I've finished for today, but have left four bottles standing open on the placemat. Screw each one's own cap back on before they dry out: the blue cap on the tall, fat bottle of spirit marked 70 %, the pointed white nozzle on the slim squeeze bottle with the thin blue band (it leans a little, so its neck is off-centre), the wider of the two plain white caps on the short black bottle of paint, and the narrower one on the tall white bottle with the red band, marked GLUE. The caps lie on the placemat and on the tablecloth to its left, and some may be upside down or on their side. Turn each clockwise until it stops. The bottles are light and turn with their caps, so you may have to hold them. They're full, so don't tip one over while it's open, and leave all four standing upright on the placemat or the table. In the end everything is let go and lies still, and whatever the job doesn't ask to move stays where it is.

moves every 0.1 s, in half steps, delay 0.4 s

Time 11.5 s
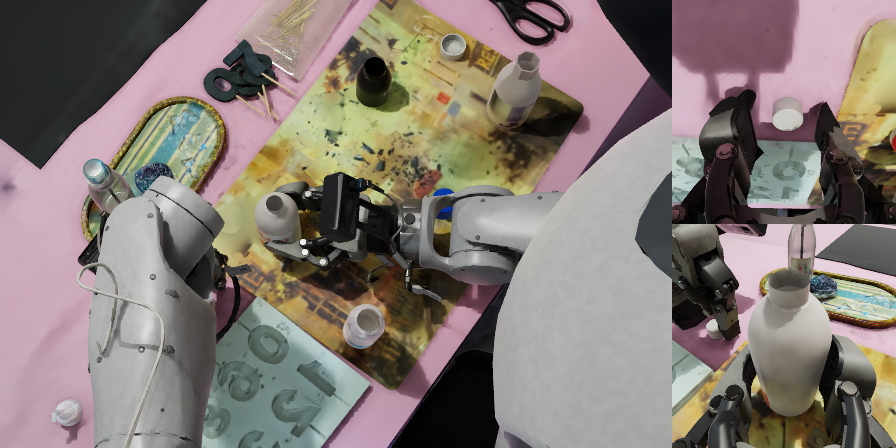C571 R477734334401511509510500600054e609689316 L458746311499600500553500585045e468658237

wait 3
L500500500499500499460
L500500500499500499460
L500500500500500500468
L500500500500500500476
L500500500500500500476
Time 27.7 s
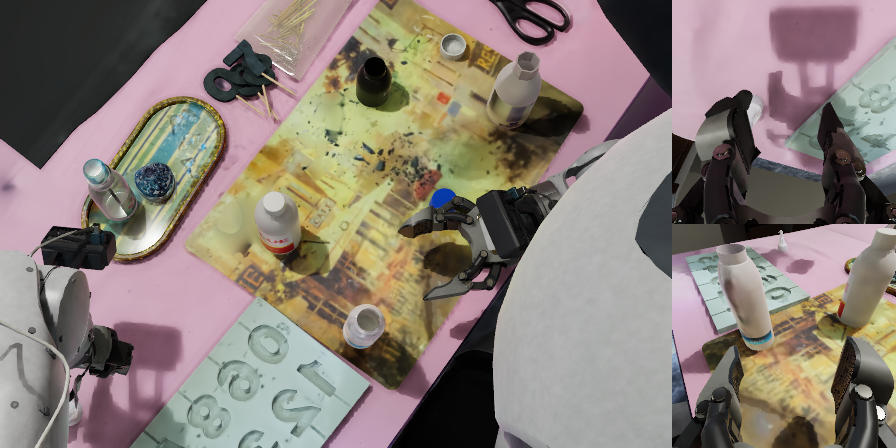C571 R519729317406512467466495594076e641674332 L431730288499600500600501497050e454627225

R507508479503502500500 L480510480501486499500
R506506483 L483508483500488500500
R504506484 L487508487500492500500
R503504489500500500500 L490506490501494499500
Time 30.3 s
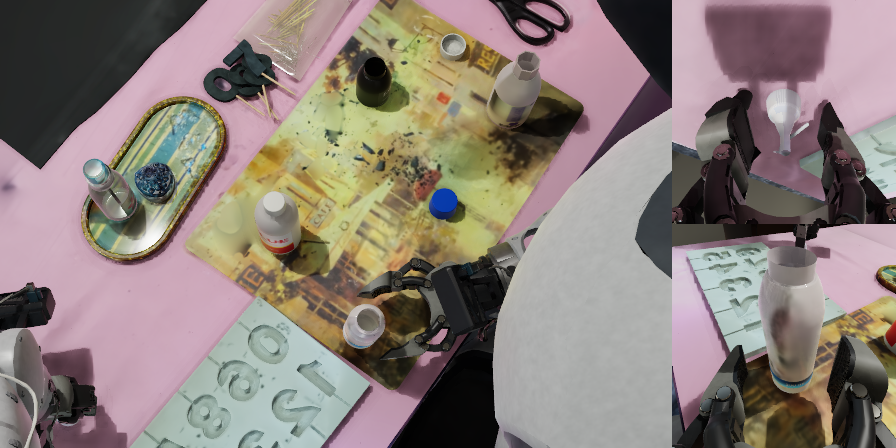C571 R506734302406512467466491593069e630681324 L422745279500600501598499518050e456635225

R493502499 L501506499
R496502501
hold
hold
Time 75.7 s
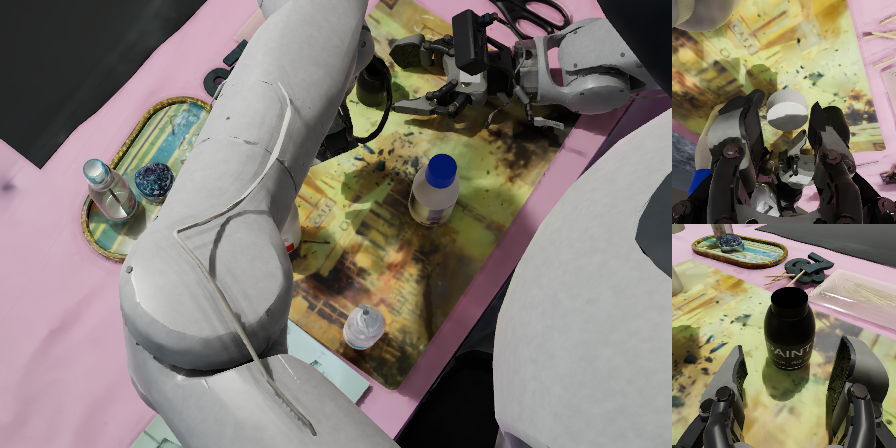C571 R512738383401513498498500600070e624668373 L493721354500600500456500590032e478628282

R483502497
R484502498
R487502498
R493500499
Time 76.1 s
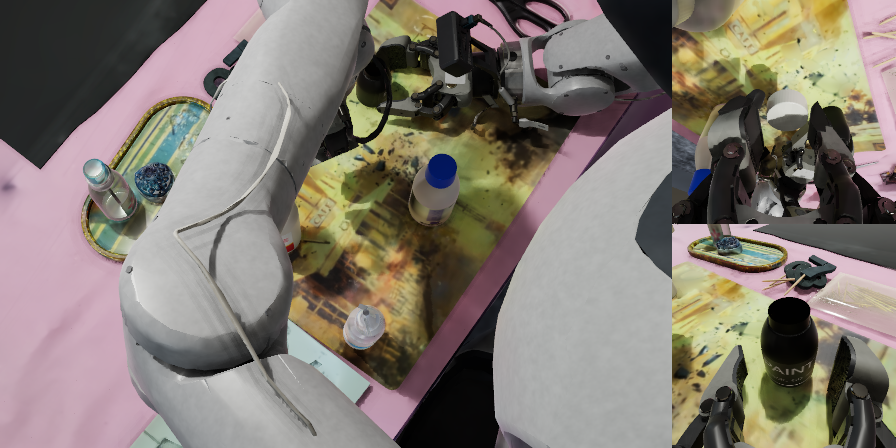C571 R509738383401512498498500600070e621670372 L493721354500600500456500590032e478628282

R497500497
hold
hold
hold
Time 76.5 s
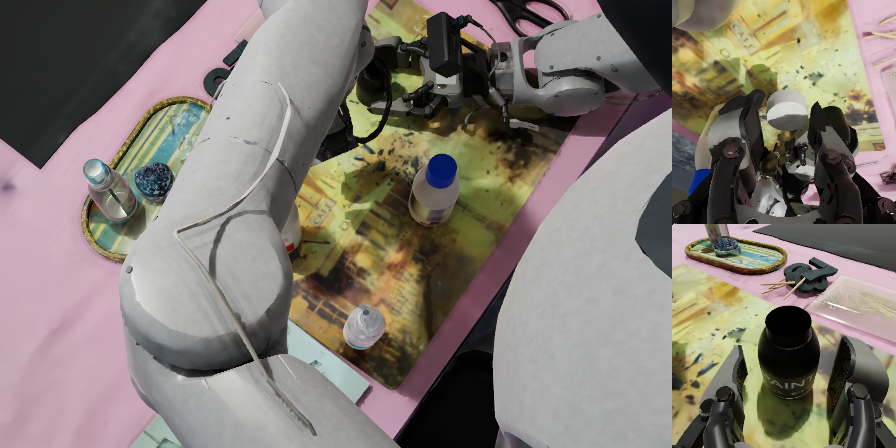C571 R507739383401512498498500600070e620671372 L493721354500600500456500590032e478628282

R499500499500500500460
R499500499500500500460
R499500499500500500460
R499500499500500500460
R500500500500500500460
R500500500500500500460
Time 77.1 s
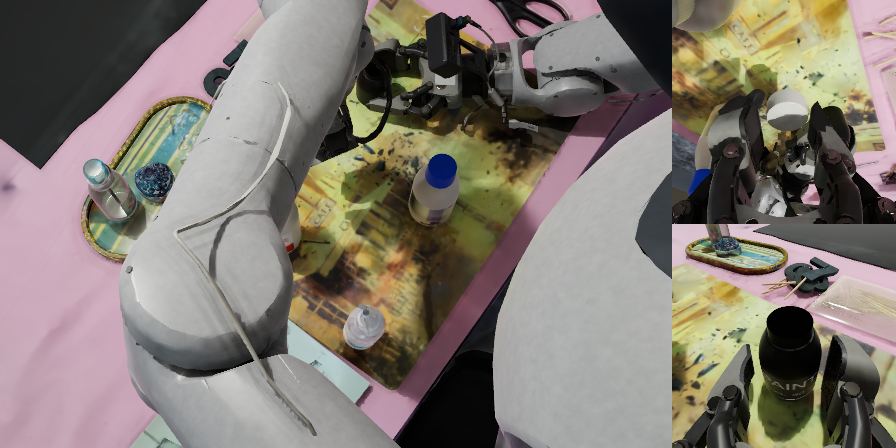C571 R506739383401512498498500600047e620671372 L493721354500600500456500590032e478628282

R492492486500496500490
R483482472500490500490
R476482462500484503490
R475490460501482501490
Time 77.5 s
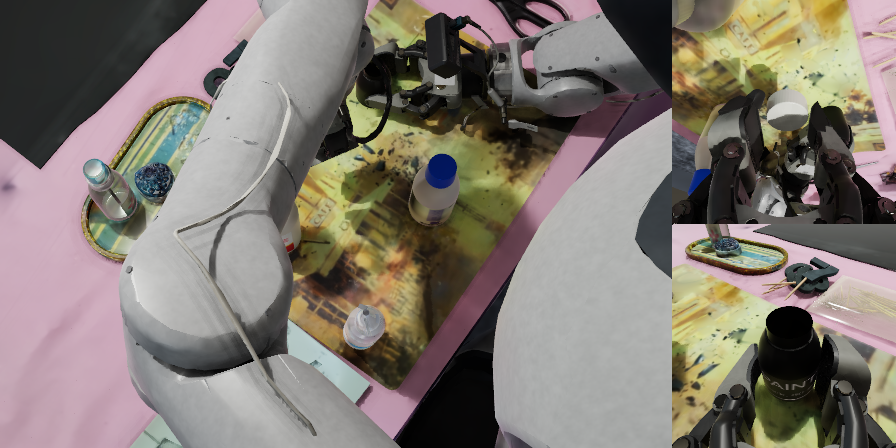C571 R506739383401512498498500600047e620671372 L493721354500600500456500590032e478628282

R474496459500484500490
R474496459499484501490
R472496457499484501490
R472498460501484501490
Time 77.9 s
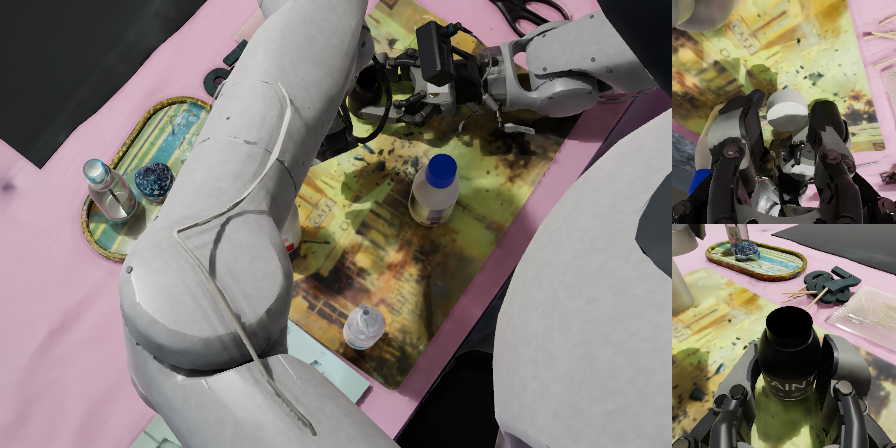C571 R503737375402513488488500599047e618671373 L493721354500600500456500590032e478628282

R471498459501482501490
R472498460500484500490
R483498477500492500490
R486498480499492501490
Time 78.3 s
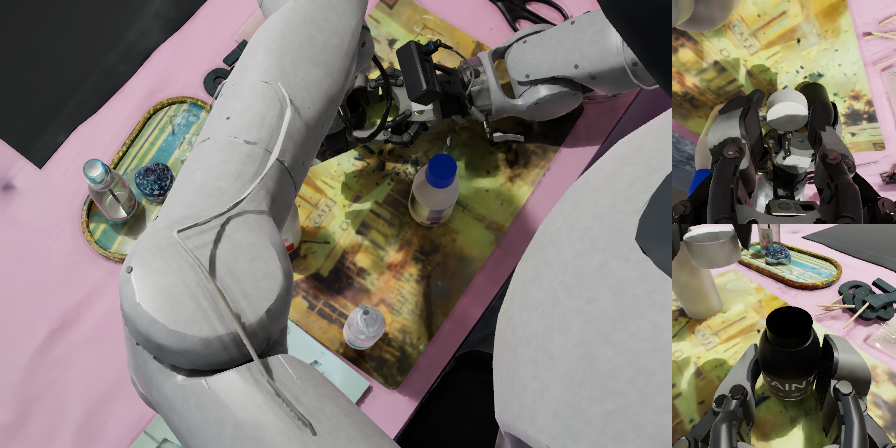C571 R498737366404513476476500597047e614673373 L493721354500600500456500590032e478628282

R486500477499490501490
R482498476499490501490
R487498487500494500490
R490502490500496500490
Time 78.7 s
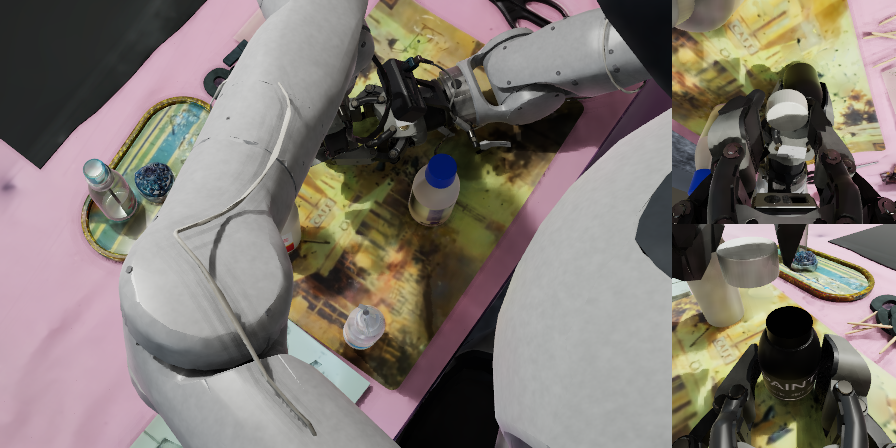C571 R494737360406513468468500595047e610674372 L493721354500600500456500590032e478628282

R493504490500496500490
R492506489500496500490
R492504491501496501490
R493504490500496503490
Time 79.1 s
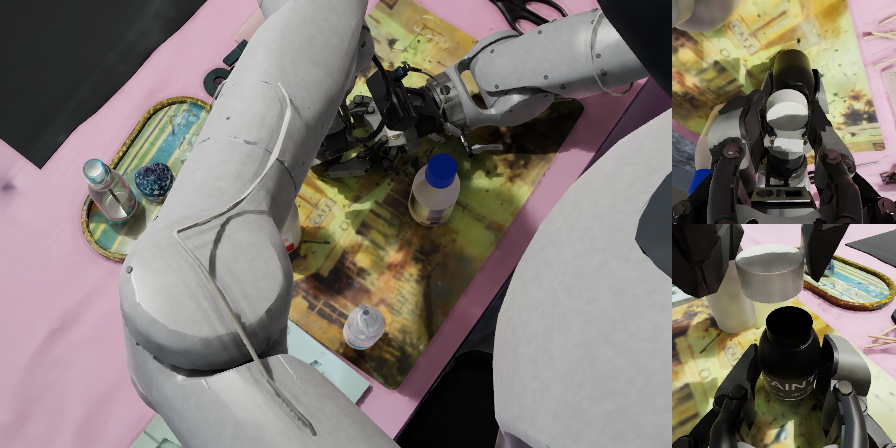C571 R491737356408513463463500593047e607675372 L493721354500600500456500590032e478628282

R493506490499496501490
R496504496
hold
hold
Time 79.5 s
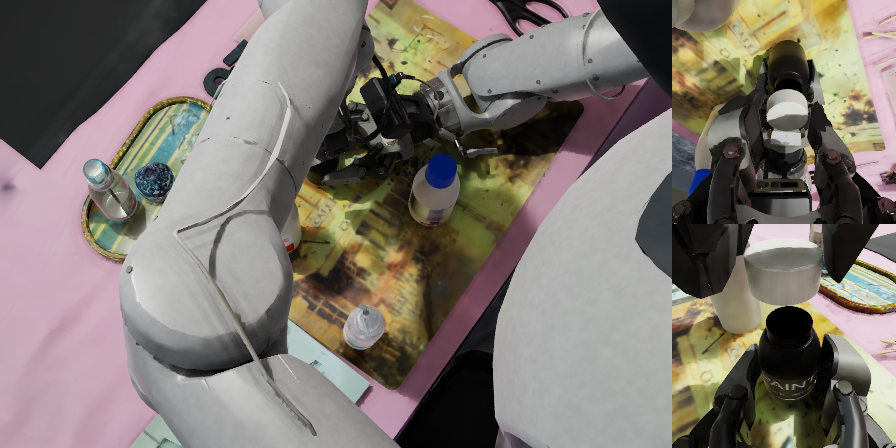C571 R490738353409512460460500592047e605676372 L493721354500600500456500590032e478628282

hold
L499510499
L497522497
L499522496
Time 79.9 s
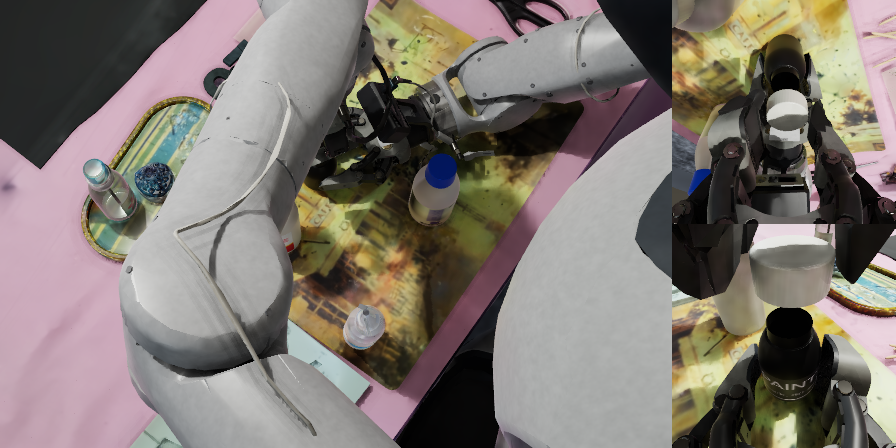C571 R490739352410512459459500591047e604677371 L493721354500600500456500590032e478629282

L500520497
L500520497
L500520497
L501518499
L500514497497516500490
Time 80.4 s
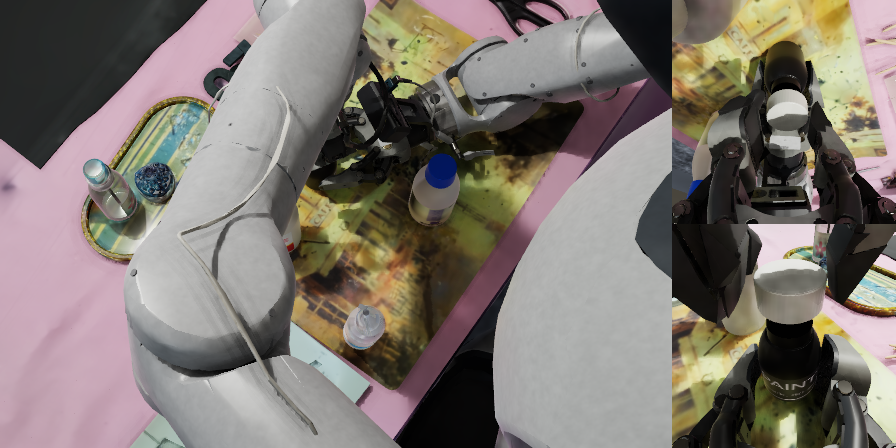C571 R490739353410512459459500591047e604677371 L492725354500600501456499590032e479630282

L500510497497530500490
L499508499500528500490
L500508497500522500490
L500510497500522500490
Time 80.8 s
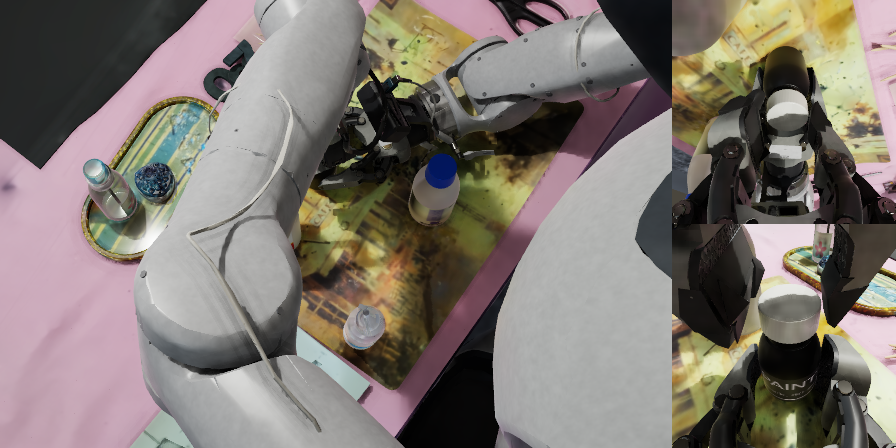C571 R490739353410512459459500591047e604677371 L492728354500600500460500592032e480632282

L500510497499522501490
L500508497499520501490
L500504497500522500490e507470513
L499500496500522500490
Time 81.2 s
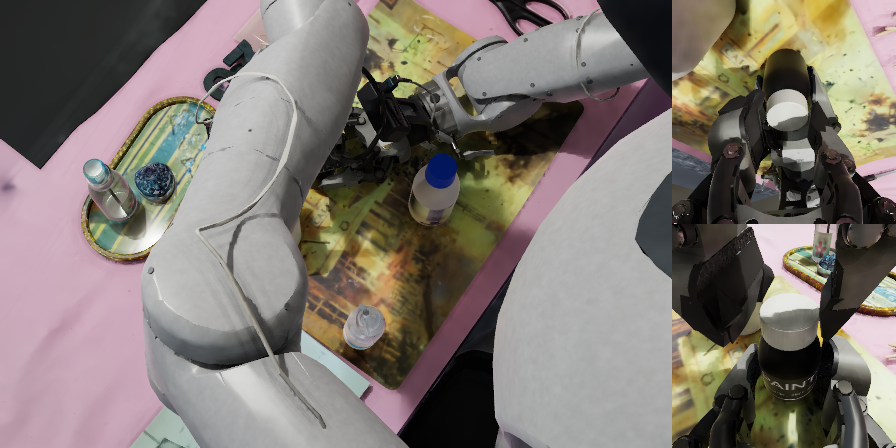C571 R490739353410512459459500591047e604677371 L492729354501600500478500598032e480632283

L499498496500522503490
L499498496500524503490
L499504496499524501490
L499508496499522501490e515482516
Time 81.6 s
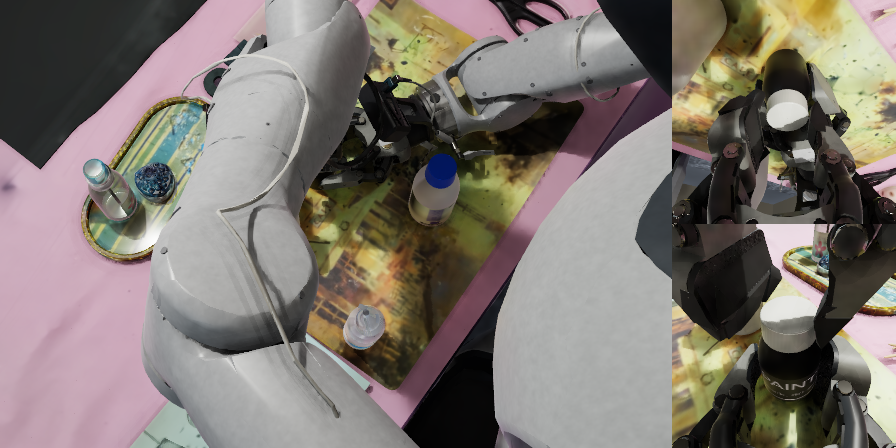C571 R490739353410512459459500591047e604677371 L492730354501600500493500600032e481629284

L499508496499522501490
L499506496499524501490
L499504496499522501490
L499500496499522501490
